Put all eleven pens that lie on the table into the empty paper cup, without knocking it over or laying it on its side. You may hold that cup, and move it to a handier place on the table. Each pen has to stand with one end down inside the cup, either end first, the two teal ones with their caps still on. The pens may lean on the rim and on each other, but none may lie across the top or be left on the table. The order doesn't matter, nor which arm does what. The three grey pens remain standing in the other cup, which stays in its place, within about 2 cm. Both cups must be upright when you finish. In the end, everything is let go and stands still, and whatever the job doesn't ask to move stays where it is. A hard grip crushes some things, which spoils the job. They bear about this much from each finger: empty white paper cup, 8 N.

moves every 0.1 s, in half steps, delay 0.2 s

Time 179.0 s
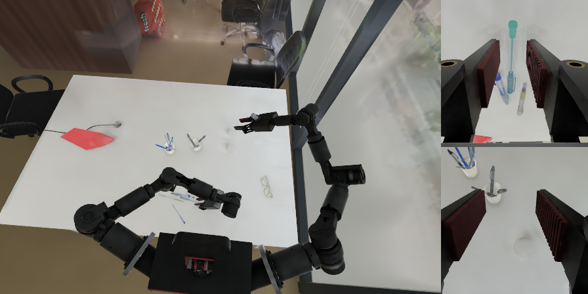C561 R529754423436567538552501586047e633740345 L474840342445582515474500404025e448745345

L500504502
L500506500
L500506500
L500500500
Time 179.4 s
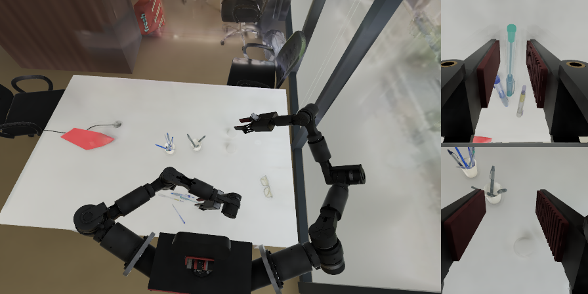C561 R529754423436567538552501586047e633740345 L474840342445582515474500404025e449743345

hold
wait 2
L500502500500500500482
L500502500500500500482
L500502502500500500488
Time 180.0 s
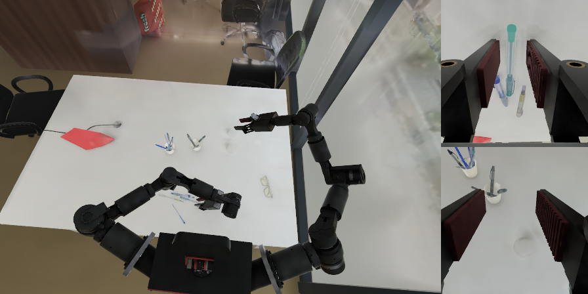C561 R529754423436567538552501586047e633740345 L474840343445582515474500404022e449743345

hold
hold
hold
L502474498
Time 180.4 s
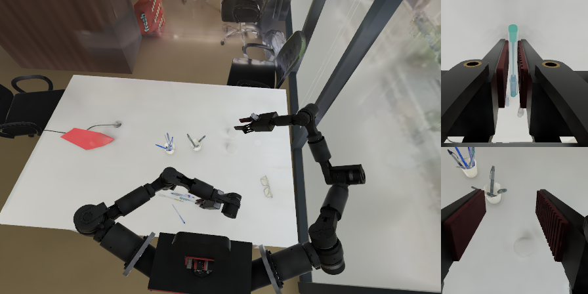C561 R529754423436567538552501586047e633740345 L474840343445582515473500404008e449743345

L502448500
L502418500487494493500
L502398500473490489500
L502388502470488485500
L502388502472486485500
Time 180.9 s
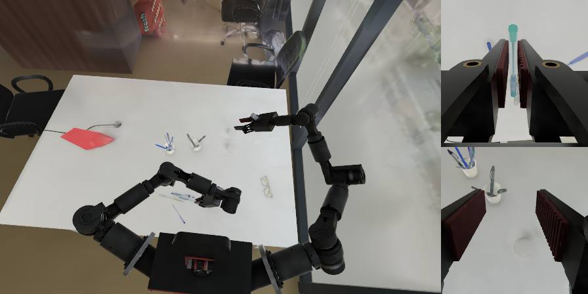C561 R529754423436567538552501586047e633740345 L474828342447584508476494403008e446737350

L502388502472486483500e443442550
L502388502472484483500e442444544
L500386504476484482500
L502386500476484482500
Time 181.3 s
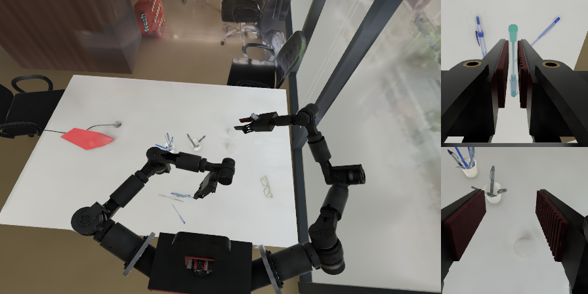C561 R529754423436567538552501586047e633740345 L474805341457589484484475404008e434726362

L502388502476482478500
L504388502475480476500
L500436504487488487500
L500482502
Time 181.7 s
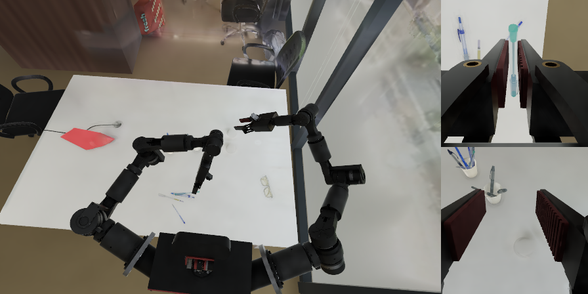C561 R529754423436567538552501586047e633740345 L475781341473589463490460409008e423718368

hold
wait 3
L502502500500500498500e496504500
L506504499497500492500e490514503
L514506501494500484500e483528506
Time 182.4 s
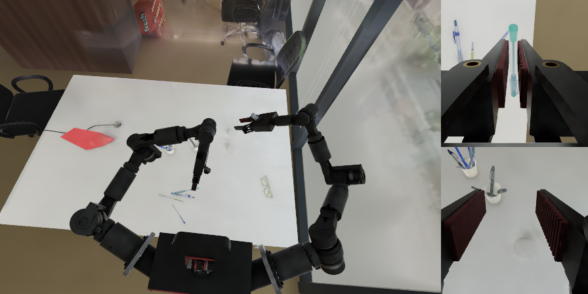C561 R529754423436567538552501586047e633740345 L475775342478589459492457410008e418716370

L522508504492500479500e475540509
L527508509489500471500e465552510
L532506515488498465500e455566509
L532504523488492461500e446576505
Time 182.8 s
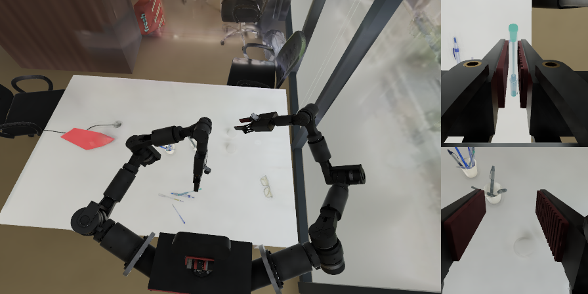C561 R529754423436567538552501586047e633740345 L479777341489588455486454413008e415723371

L532500537490488457500e438582500
L528496555493484454500e431586493
L519490572495478452500e426590485
L508488594497470452500e419594476
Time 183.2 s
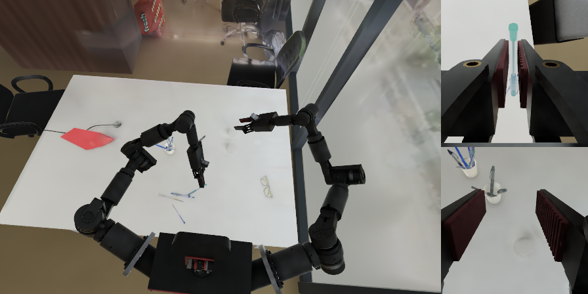C561 R529754423436567538552501586047e633740345 L486777348518584449476453415008e403738372

L490488614501464456500e416590468
L465490632506460457500e415584458
L441492647510456461500e413580451
L413496656513450469500e414572444
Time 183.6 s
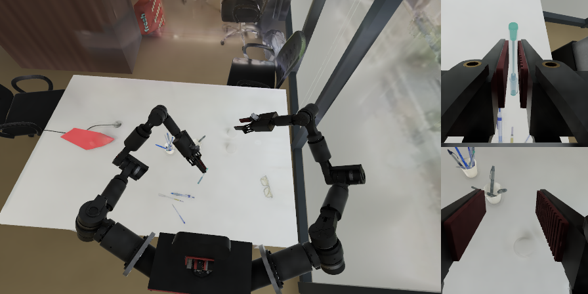C561 R529754423436567538552501586047e633740345 L487774369555571457480461410008e387756367

L387502654515450474500e419564440
L366506646518450480500e423556437
L349506636517450486500e429546437
L339508619517454490500e436536440
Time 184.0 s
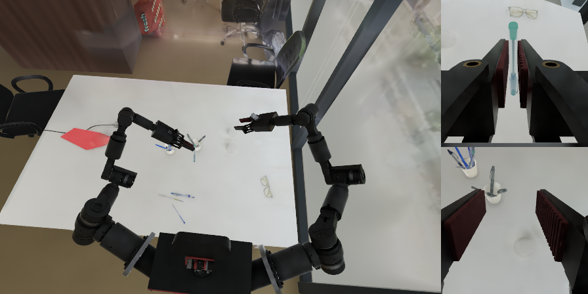C561 R529754423436567538552501586047e633740345 L468773401580558488505473404008e370771356

L339510601516456494500e444530443
L351512580514462499500e453522449
L373506557512470501500e462514460
L403504538508478501500e473508471
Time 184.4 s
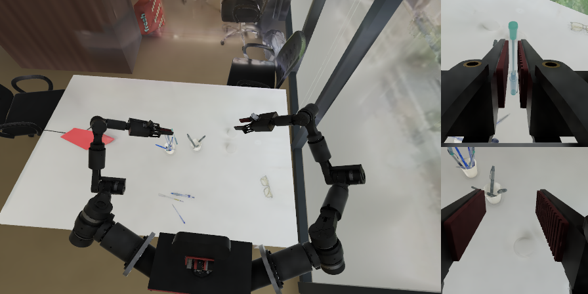C561 R529754423436567538552501586047e633740345 L436774425582552522535484408008e358778344

L442502522504486502500e484504484
L477502508e493502495
L492500503
hold
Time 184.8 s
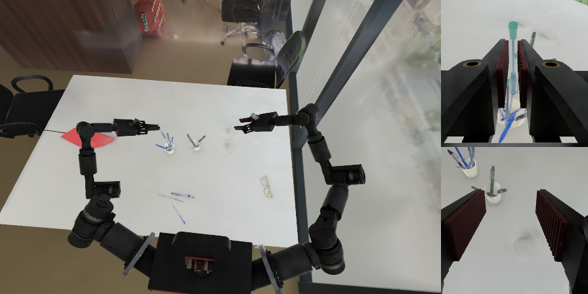C561 R529754423436567538552501586047e633740345 L419775432578551536547489413008e353781338

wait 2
L498510502
L498522502
L498528502
L496530502502500498500
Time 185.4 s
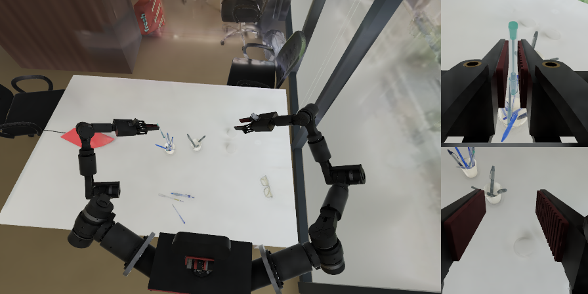C561 R529754423436567538552501586047e633740345 L419776432578552536548490413008e353781338

L496530504
L496530504
L500528502
L500528500
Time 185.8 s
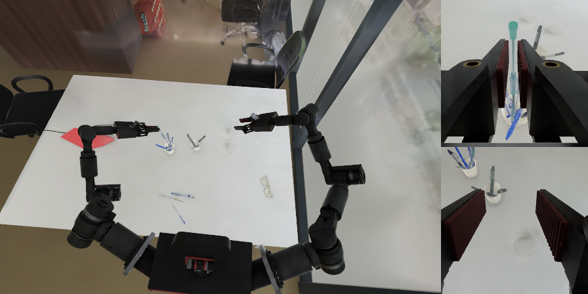C561 R529754423436567538552501586047e633740345 L418782433578551537548490413008e353783335

L500530498
L500530500
L500526500
L500526500
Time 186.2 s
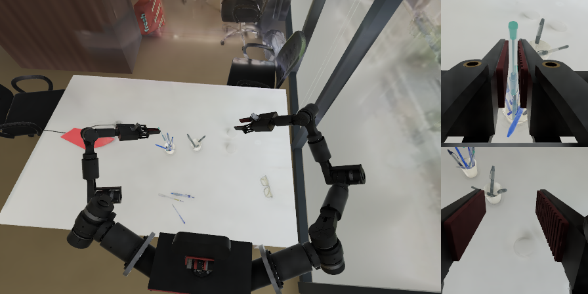C561 R529754423436567538552501586047e633740345 L418787433578550537548490413008e354785332

L498528500
L498528498
L500524500
L500522500
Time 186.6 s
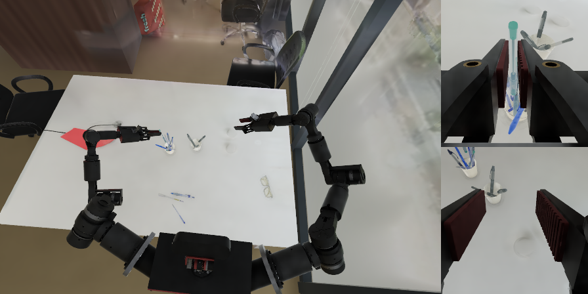C561 R529754423436567538552501586047e633740345 L418793433578550537548490413008e355787330

L500518500
L500516500
L500516500
L500516500
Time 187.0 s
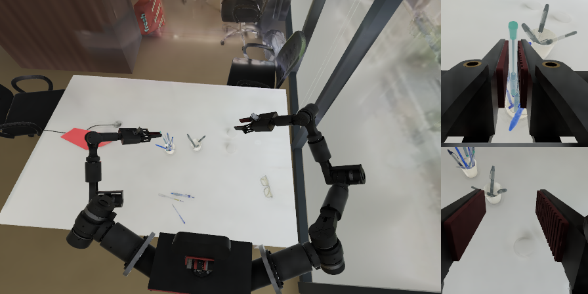C561 R529754423436567538552501586047e633740345 L418797433578550537548490413008e356788329

L500514500
L498512500
L498512500
L500508500
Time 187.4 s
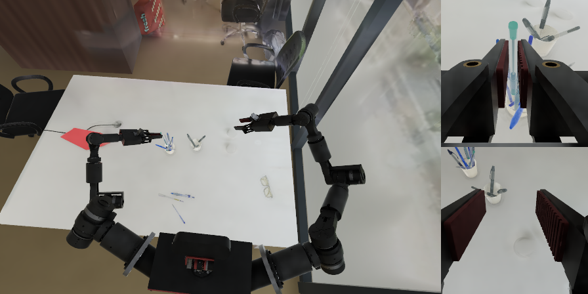C561 R529754423436567538552501586047e633740345 L418800434578550537548490413008e356789328

L500508500
L500508500
L500508500
L500506500
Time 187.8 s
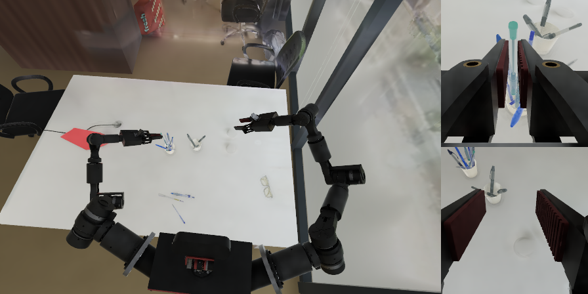C561 R529754423436567538552501586047e633740345 L418802434578550537548490413008e357790327

L498506500
L498506500
L500506500
L500506500
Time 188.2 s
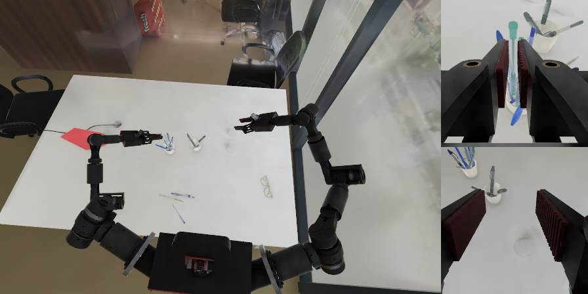C561 R529754423436567538552501586047e633740345 L418803434578550537548490413008e357790327

L500504500
L498504500
L498506500
L500506500
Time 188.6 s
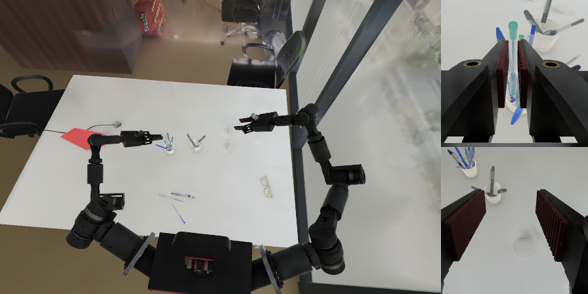C561 R529754423436567538552501586047e633740345 L418804434578550537548490413008e357790326

L500504500
L500504500
L500506498
L500504500
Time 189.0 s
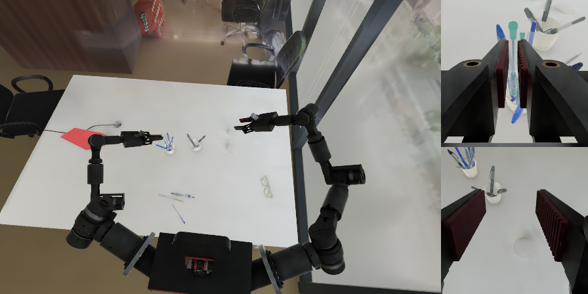C561 R529754423436567538552501586047e633740345 L418805434578550537548490413008e357790326

hold
hold
hold
hold
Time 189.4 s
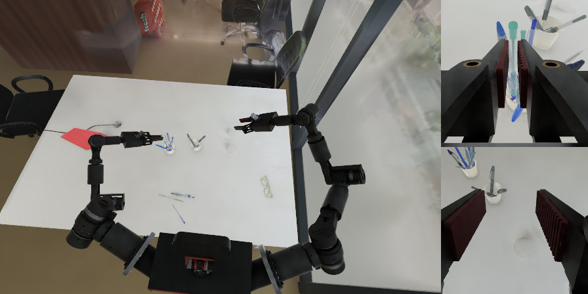C561 R529754423436567538552501586047e633740345 L418806434578550537548490413008e357791326

L500502500
L500506498
L500506500
L500506500
L500504500
L500504500
L500506500
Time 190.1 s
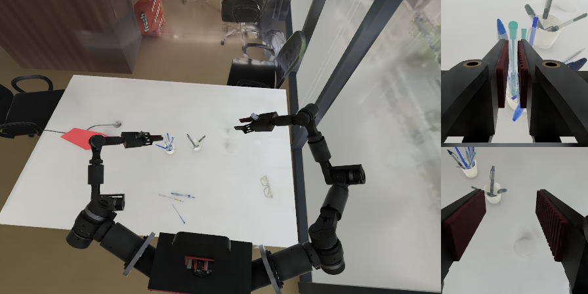C561 R529754423436567538552501586047e633740345 L418807434578550537548490413008e357791325

L500506498
L500506498
hold
L500502500
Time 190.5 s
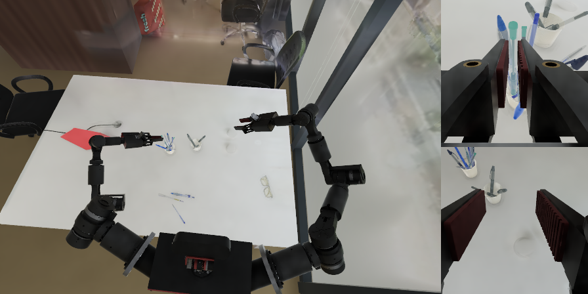C561 R529754423436567538552501586047e633740345 L418808433578550537548490413008e357791325

L500504500
L500506500
L500506500
L500506500
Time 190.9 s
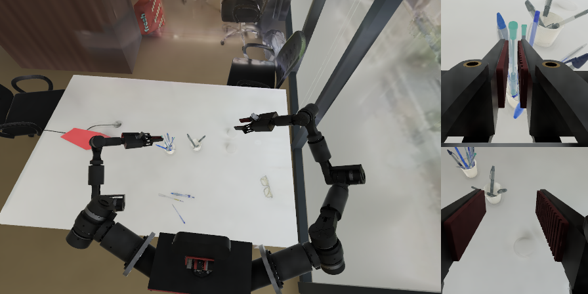C561 R529754423436567538552501586047e633740345 L418808433578550537548490413008e358791325

L500504500
L500504500
L500506500
L500506500
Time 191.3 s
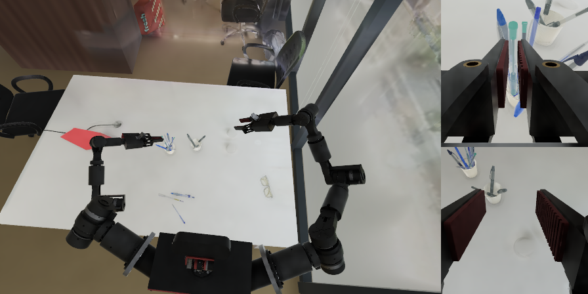C561 R529754423436567538552501586047e633740345 L418809433578550537548490413008e358791325

L500504500
L500504500
L500504498
L500506498
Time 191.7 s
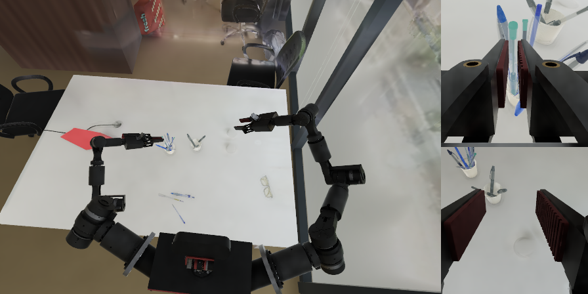C561 R529754423436567538552501586047e633740345 L418810433578550537548490413008e358792324

L500506500
L500504500
L500504500
L500506500
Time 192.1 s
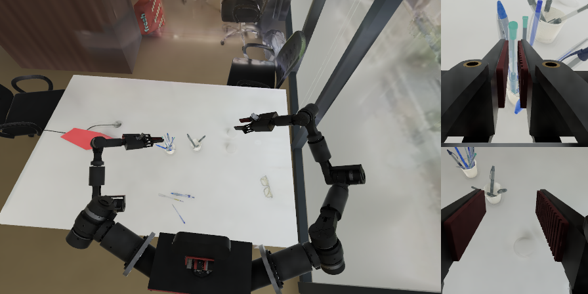C561 R529754423436567538552501586047e633740345 L418811433578550537548490413008e358792324

L500506500
L500506500
hold
hold
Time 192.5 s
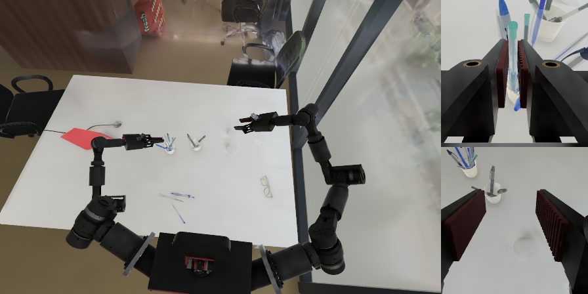C561 R529754423436567538552501586047e633740345 L418812433578550537548490413008e358792324

hold
hold
hold
L500502498500500500518
L500500500500500500518
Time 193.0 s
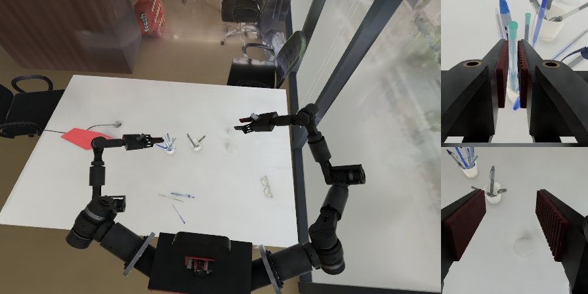C561 R529754423436567538552501586047e633740345 L418813433578550537548490413008e358792324

L500500500500500500514
hold
hold
hold
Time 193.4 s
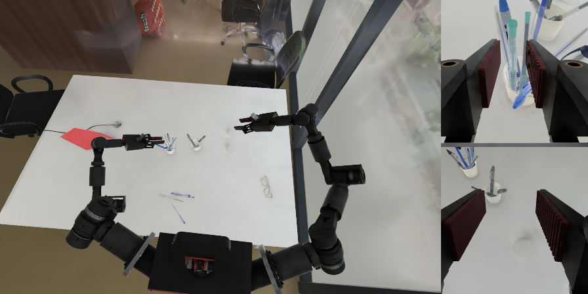C561 R529754423436567538552501586047e633740345 L418813433578550537548490413024e358792323

hold
L496482498
L490464499
L482444498
L475434494
L484414482499502514525
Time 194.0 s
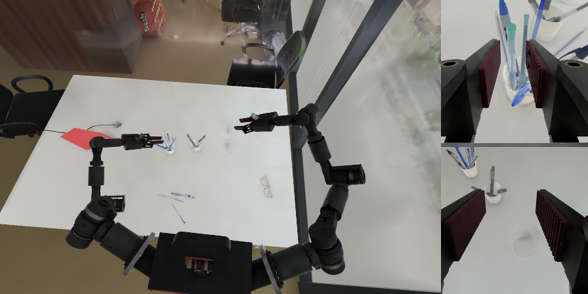C561 R529754423436567538552501586047e633740345 L416810432578551537548489413024e357791324

L493400467497502528525
L494390462501504534518
L496392462501504534500
L498436480502502518500
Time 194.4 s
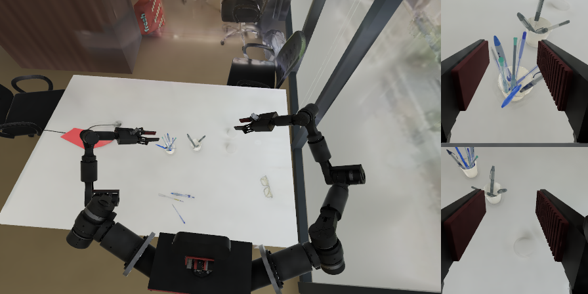C561 R529754423436567538552501586047e633740345 L414791427572560535549492413046e351784331

L498478498503502506500
hold
hold
hold
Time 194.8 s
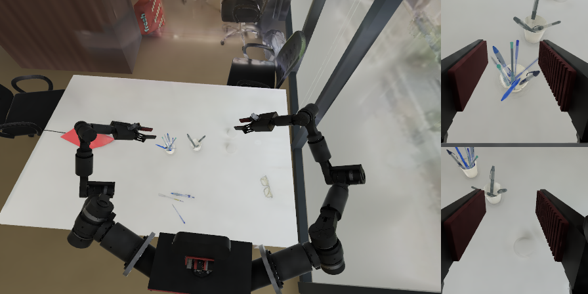C561 R529754423436567538552501586047e633740345 L413779424565568535548499412047e347776338

hold
L500500500470468483500
L500500500440436466500
L502498500436430464500
L502498500436430464500
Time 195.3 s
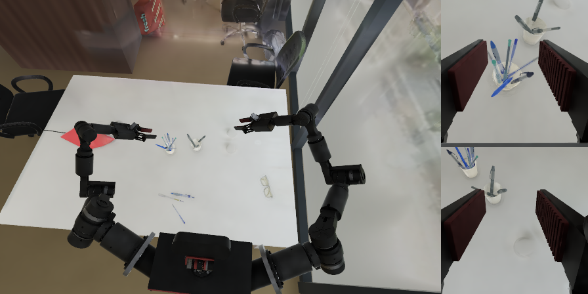C561 R529754423436567538552501586047e633740345 L413780424564568534562480424047e348777339

L502500500436430464500
L502500500434430463500
L502498500436432462500
L500498500436432464500
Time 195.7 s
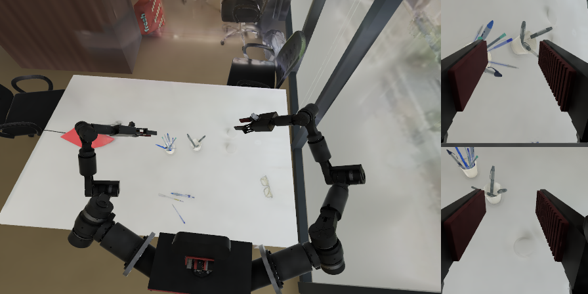C561 R529754423436567538552501586047e633740345 L412780424564568535575435489047e353779341

L500500500434430465500
L502500502436430462500
L504498502466464479500
L502498500494494497500
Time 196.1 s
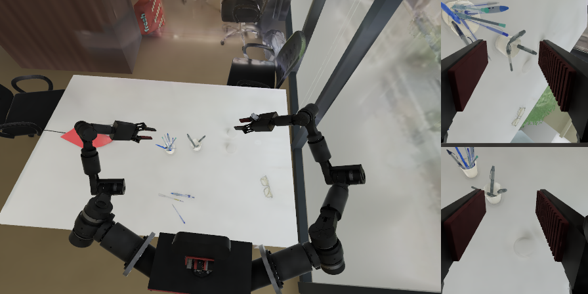C561 R529754423436567538552501586047e633740345 L412780424564568535540431561047e359780343

hold
hold
L507518491496500500500e499506490
L524562463484498502500e492524465
L544614423470496501500e485540433
